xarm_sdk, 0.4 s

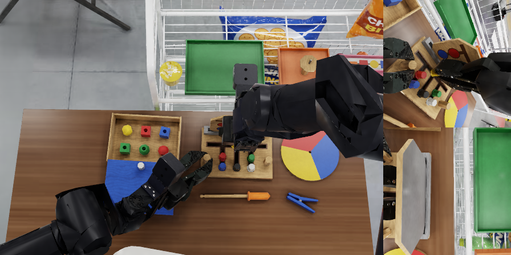R 438 -120 46, 11 0 -99, -4 -100 0, 13. L 398 -50 50, 56 -62 -55, -74 -67 1, 16. Camera 148 -12 1070, 31 0 -95, -2 -100 0
right.set_servo_cartesian([438.0, -120.3, 46.3, 180.0, -6.2, -2.0])
right.set_gripper_position(119)
left.set_servo_cartesian([398.2, -50.1, 49.6, 179.3, -56.9, -47.2])
left.set_gripper_position(146)

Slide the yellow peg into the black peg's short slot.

right.set_servo_cartesian([439.5, -121.6, 46.2, 179.9, -6.4, -2.0])
right.set_gripper_position(32)
left.set_servo_cartesian([397.7, -43.0, 40.9, 179.9, -55.6, -47.2])
left.set_gripper_position(0)
